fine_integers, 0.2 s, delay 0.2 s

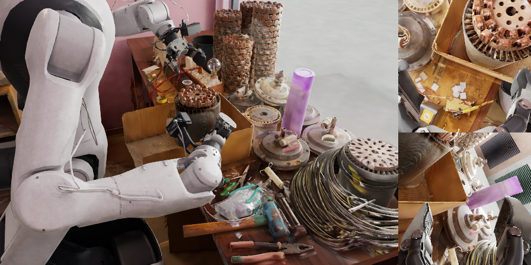R 353 -208 194, 60 80 -4, 48 -32 82, 81. L 411 123 233, 31 -71 -64, -93 -37 -4, 113. Camera -19 -911 720, 33 75 -57, 91 -41 -1
35290,-20797,19376,13287,18126,21608,8068,41121,12275,23285,20539,-14167,9973,11319

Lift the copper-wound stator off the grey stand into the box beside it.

35500,-17889,19462,9055,20022,21670,6982,40294,9314,23535,18567,-16117,8789,10790
